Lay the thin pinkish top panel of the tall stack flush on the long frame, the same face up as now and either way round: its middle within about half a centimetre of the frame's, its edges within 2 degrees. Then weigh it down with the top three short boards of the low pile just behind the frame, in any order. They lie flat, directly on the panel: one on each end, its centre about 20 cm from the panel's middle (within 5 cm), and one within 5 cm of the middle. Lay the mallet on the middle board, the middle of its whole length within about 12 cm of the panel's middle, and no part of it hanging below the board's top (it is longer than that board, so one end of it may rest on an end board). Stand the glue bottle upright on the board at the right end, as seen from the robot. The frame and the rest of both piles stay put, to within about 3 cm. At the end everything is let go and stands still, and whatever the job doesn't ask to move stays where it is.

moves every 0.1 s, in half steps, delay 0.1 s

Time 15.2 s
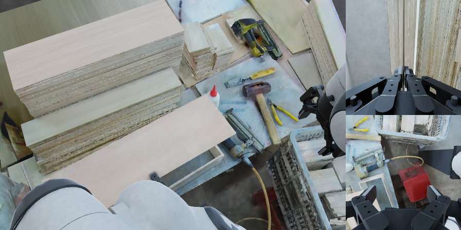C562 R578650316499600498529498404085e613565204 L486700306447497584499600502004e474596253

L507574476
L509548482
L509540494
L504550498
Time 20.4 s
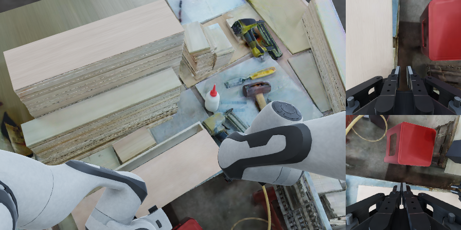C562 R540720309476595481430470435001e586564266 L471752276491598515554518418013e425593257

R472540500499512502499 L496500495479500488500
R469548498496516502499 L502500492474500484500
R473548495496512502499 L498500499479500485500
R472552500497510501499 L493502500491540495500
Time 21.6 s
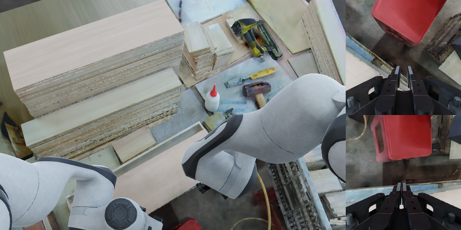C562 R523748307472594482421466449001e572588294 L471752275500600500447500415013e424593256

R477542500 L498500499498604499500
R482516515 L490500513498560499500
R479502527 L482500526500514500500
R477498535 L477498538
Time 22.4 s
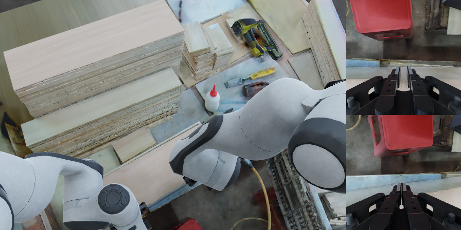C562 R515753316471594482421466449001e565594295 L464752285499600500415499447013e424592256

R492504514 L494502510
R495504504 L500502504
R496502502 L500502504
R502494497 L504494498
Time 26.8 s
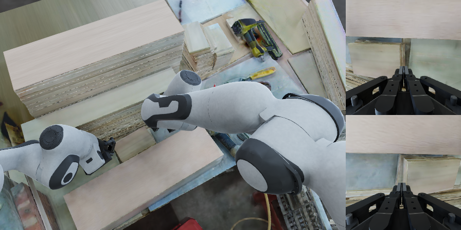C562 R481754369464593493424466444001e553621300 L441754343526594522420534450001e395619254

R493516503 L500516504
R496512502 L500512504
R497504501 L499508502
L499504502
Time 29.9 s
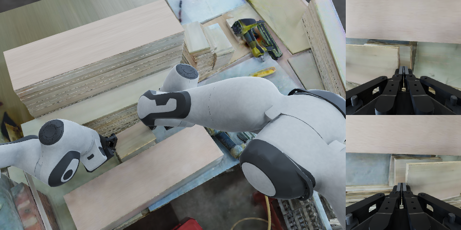C562 R479744365465593492424467444001e553612297 L444744342526594522421533449001e397609252

R488500493 L511496504
R488500493 L511496504
R488500493 L511496504
R488500493 L511496504
R488500493 L511496504
R488500493 L511496504
R488500493 L511496504
R488500493 L511496504
R488500493 L511496504
R478500470 L501496482497500505499
R471500447 L492494460494500510499
R463498426 L484490441492500514499
R464494424 L485490440494500510499
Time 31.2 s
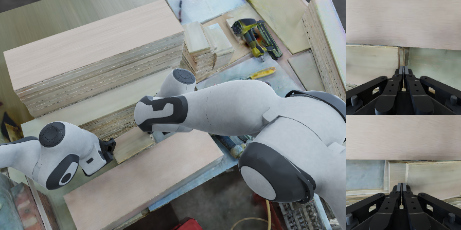C562 R476744358465593492424467444001e551610295 L441743334519597518419526448001e399605251

R468494434499502502499 L490494447496500507499
R469496435 L489496449498500508499
R467498431 L488494446497500510499
R468498434 L490492447495500509499
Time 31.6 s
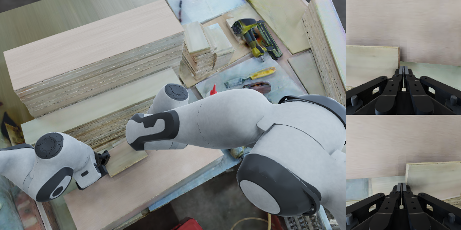C562 R471744345465593492424467444001e548607290 L435744322512598513417517447001e402597248

R468496434 L490492447496502507499
R465494430499502502499 L486494445496502507499
R466494433 L488494446496500507499
R468496434 L489494449498500508499
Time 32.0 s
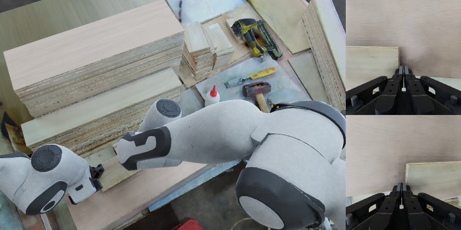C562 R466744332466594493423468445001e546605285 L430743310506599508416509447001e406591246

R469498432498502503499 L488494446497500510499
R469496435 L490496447495500509499
R468494434 L488494446
R464494432 L486496445503502499499
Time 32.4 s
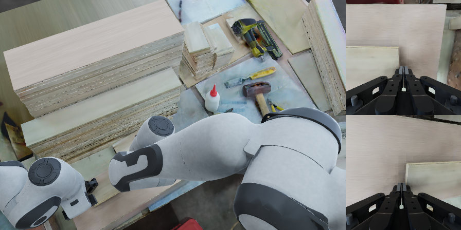C562 R461744320465593493423467446001e543603280 L426743298499600504416502446001e409586243

R468496436 L489496449
R475506452 L497504466
R483514466499502502499 L502514480
R486514480 L509516494
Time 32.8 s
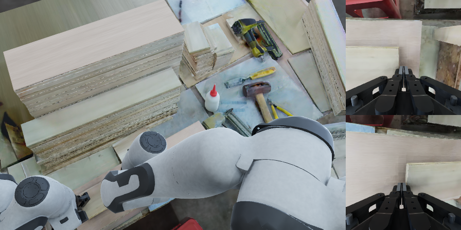C562 R457745311465593493423467446001e540603277 L422744288500600506415503447001e409584242

R487510490 L509512501
R489502496 L509504508
R491500495 L509500505
R496502495 L504500500
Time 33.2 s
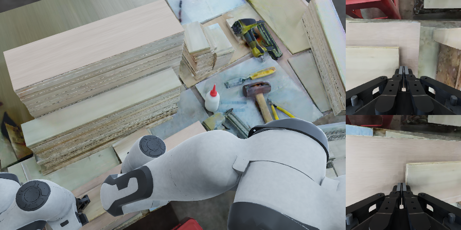C562 R457746310465593493422467446001e540604277 L421746288500600506415503447001e410586244

R500500500 L501500498
R503498502 L498498496
R507498504 L492498493
R508488502 L492488493
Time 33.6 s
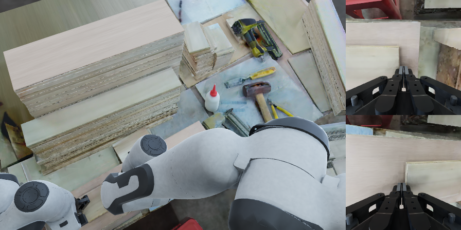C562 R458746311464593493423466446001e541604277 L421745288500600506415504447001e410585243

R504476500 L494476494
R506466513 L504466509
R514466527 L511464521
R524484549 L521482543
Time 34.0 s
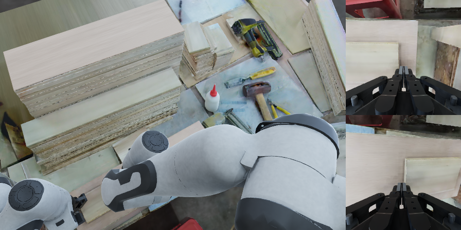C562 R459740314464593493423466446001e543601278 L421740290501600507415504447001e410583241

R527498560 L524496554
R526506565 L524506561
R521506566500498500499 L522506560500498496499
R520504564 L520504559503498490499
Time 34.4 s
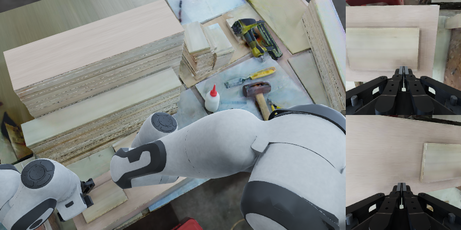C562 R465740327464593493423466446001e546601282 L427739303501600507416505447001e409584242

R522504565 L519504561507500488499
R514504539 L510506534504500493499
R513504541500496500499 L516504535504500493499
R515504549 L522500548504500489499
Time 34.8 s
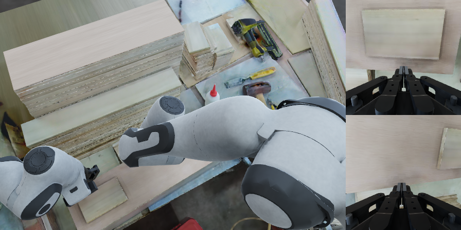C562 R468740337464593492424466445001e549603287 L430740312508599511416513447001e405590245

R523504570 L522502567507500488499
R517504545 L509508536502500492499
R511504539 L514506534504500493499
R512504547 L524500549506500490499
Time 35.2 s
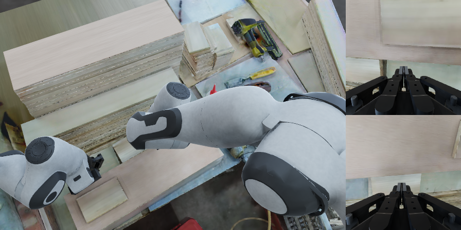C562 R472741348464593492424466445001e551605291 L434741322515598515418521447001e401596247

R523504570 L524502568507500488499
R517504545 L512506538502500492499
R511508539 L512508535504500493499
R508514545502496501499 L519510546505500491499
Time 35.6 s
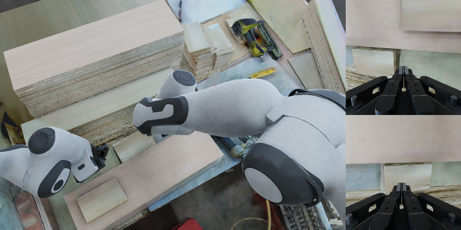C562 R476741358464593492424466445001e553609295 L437741333521596520419528448001e399603250

R520518568 L528516566507500488499
R518536548 L516540543504500493499
R503546518 L504548516
R491552499 L502546504
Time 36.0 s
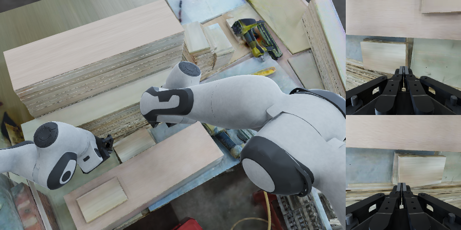C562 R480748368465593491425466444001e554616299 L441748341526594523421534449001e397611253

R494538506 L502534508
R501522510 L500524507
R500518507 L498520503
R497520501 L500518500
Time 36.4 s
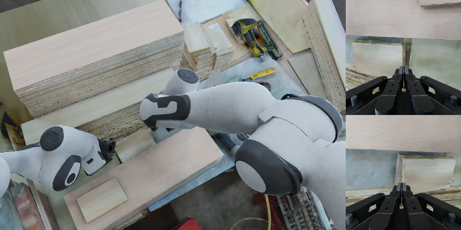C562 R480754369465593492425466444001e553622300 L441754342526594523421534449001e399617256

R496520500 L500516500
R499516502 L500516500
R496514502 L499514502
R498516503 L499514502
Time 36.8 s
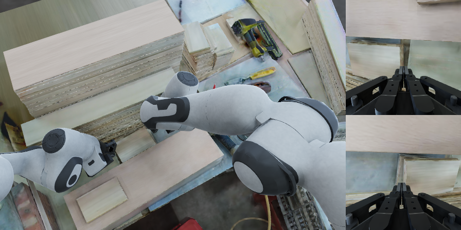C562 R480757368465593492425466444001e552625301 L441757342526594523421534449001e399619257

R498514503 L500512500
R499508502 L500508500
hold
hold
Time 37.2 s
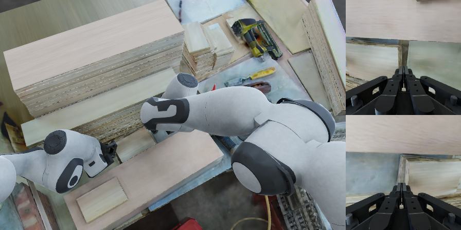C562 R480759368465593492425466444001e552626301 L441759343526594523421534449001e399620258

hold
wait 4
R497510501500502500499 L499508502500502500499
R496518500 L499518506500504500499
R496524500 L500524507
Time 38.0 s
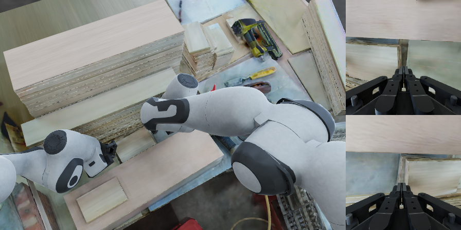C562 R480761368464593492424466444001e552628301 L441760343526594523420534450001e399622258

R497524498 L504522505
R494512499 L505512503
R494504499 L504504505
R490498497 L506500509
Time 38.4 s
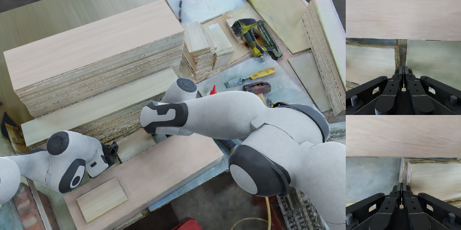C562 R479764368464593492424466444001e552631301 L442764344526594523420534450001e400625259

R490500494 L509500508
R489500491 L512500507
R490500494 L512500507
R491500492 L511500504
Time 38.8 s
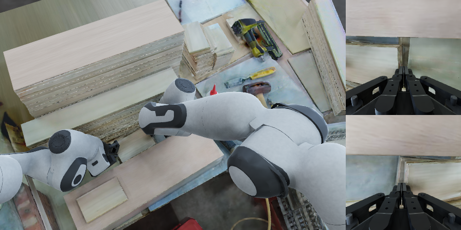C562 R478764368464593492424466444001e551631301 L442763344526594523420534450001e400625260

R491498492 L511498504
R490494489 L512494503
R491488488 L513488501
R495474485 L515474498
R496464484 L516462496
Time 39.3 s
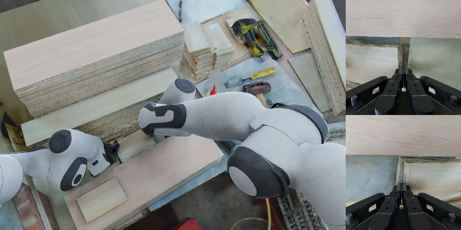C562 R478762367464593493424467444001e551628300 L443762344525594522420533450001e400622259

R495436485 L515436498
R491418488 L513416501
R493416484 L514414497
R496432479 L519428493
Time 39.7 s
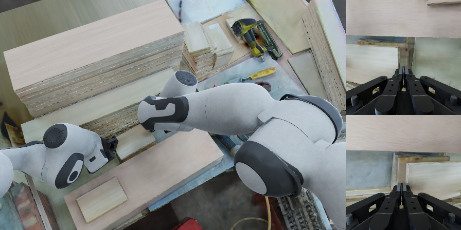C562 R478747367464593493424466444001e552618299 L443747344525594523420533450001e400614256

R498472480 L520466494
R494494487 L516490500
R489502491 L511500504
R490500494 L513498506
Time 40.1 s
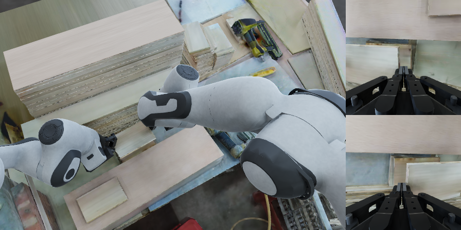C562 R479744365465593493424467444001e553612297 L444744342525594522420533450001e400608254

R490496494 L512494507
R491498492 L513496506
R491498492 L513496506
R491498492 L513496506
R491498492 L513496506
R491498492 L513496506
R491498492 L513496506
R491498492 L513496506
R491498492 L513496506
R502498473497502501499 L523496486
R512496453 L533496469
R523494435 L544494450
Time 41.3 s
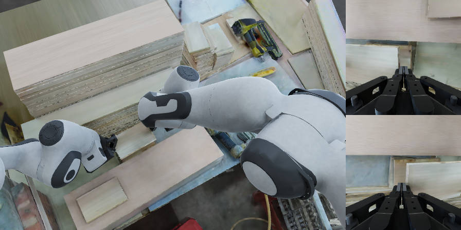C562 R481745362465593492424467445001e554610297 L446744339526594522420534450001e401607254

R525490431 L546492446501502498499
R519492441 L540492457
R518494443499502502499 L539494458
R519494437 L541494452
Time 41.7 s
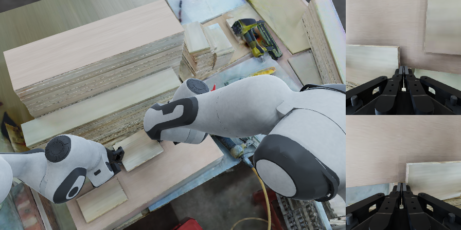C562 R487744351465593493423467445001e557602295 L452744329526594522420534451001e407601254

R520494440 L541494455
R520492440 L541492455
R518492439 L540492454503502499499
R514494446 L536494459
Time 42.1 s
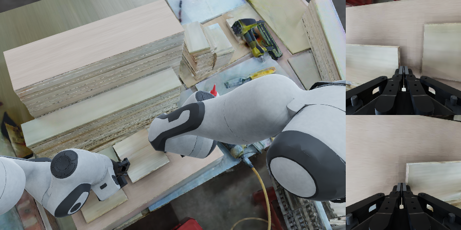C562 R494744340465593493423467446001e559598294 L458744317526594521419533451001e416597256

R507502465 L530502478
R498512476 L520512491
R496514479 L518514494
R494510487 L516508500
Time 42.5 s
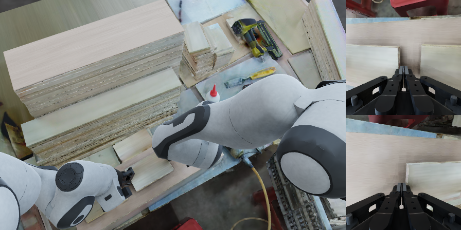C562 R497746335465593493423467446001e561596294 L461746312526594521419533451001e424595258

R489500496 L508500507
R489500496 L506498506
R496502495 L504498500
R500500500 L501498498
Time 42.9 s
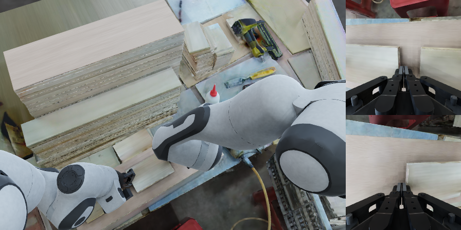C562 R497747335465593493423467446001e562597295 L461747313526594522419533451001e425596259

R503496502 L498496496
R505496503 L492496493
R505486503 L491486495
R504476500 L495476497
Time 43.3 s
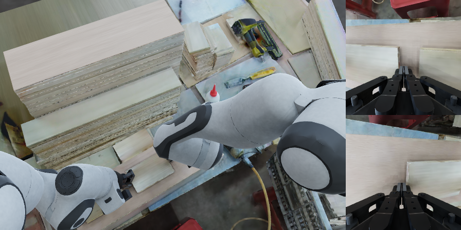C562 R498746336464593493423466446001e562596295 L460746312527594522419534452001e423595257

R496466511 L490466513
R490466524 L483466525
R475482546 L469480544
R470498557 L463496553
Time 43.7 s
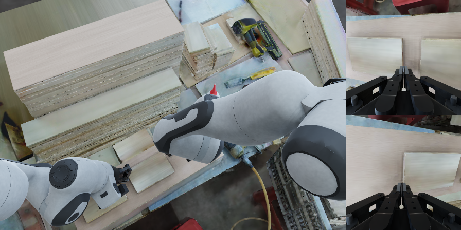C562 R495739341463593493423466446001e562595293 L456739317526594523419534452001e415594254

R466510564 L469508559
R467510562 L471508560
R466504561 L468502558498498499499
R464502563 L467500559
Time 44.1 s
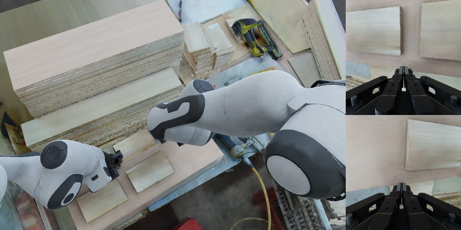C562 R488741354463593493423466446001e558601295 L449741329526594522420534451001e404600252

R479504539 L480502537
R480514537 L483514536
R476522544501498498499 L480522541
R467528559 L468526558
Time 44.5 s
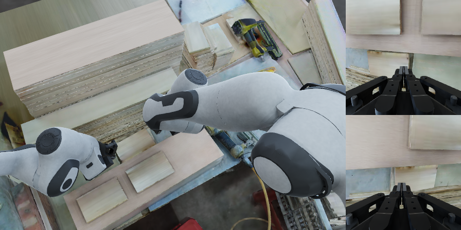C562 R482743363464593493424466445001e555609297 L444743338526594522420534451001e399607252

R480544537 L479542534
R494552513 L497550510
R500548500 L504550500
R497536505 L500536507
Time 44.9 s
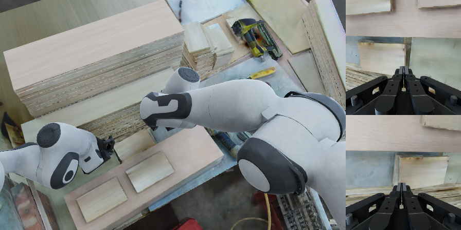C562 R480753368464593493424466445001e553620300 L441753342527594522420534450001e397615255

R495524504 L496524507
R499520502 L499520502
R500518500 L500520500
R499516502 L501518503
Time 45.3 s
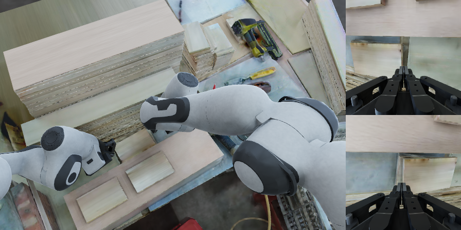C562 R480758368464593493424466445001e552625301 L441757343527594522420534450001e398620257

R499514502 L501514503
R499514502 L501514503
R499514502 L500514500
R499512502 L499514502
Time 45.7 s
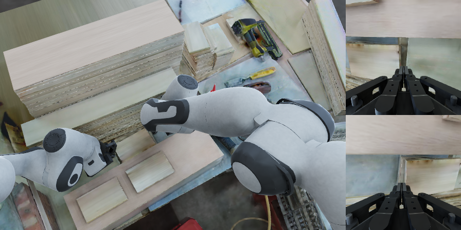C562 R480760368464593493424466445001e552627301 L441760343526594522420534450001e398622258

R500508500 L501506503
hold
hold
hold
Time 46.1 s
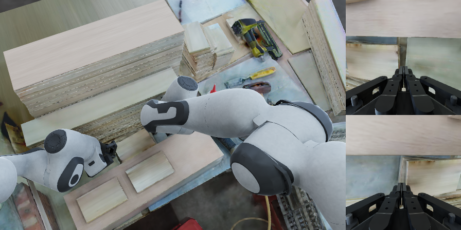C562 R480762368464593493424466445001e552629301 L441761343526594522420534451001e399624259

hold
R500508500 L501508498
R499518497 L503518499500498500499
R497526498 L504526500
R496526500 L505526503
R496514500 L504514505
R494504499 L503504507
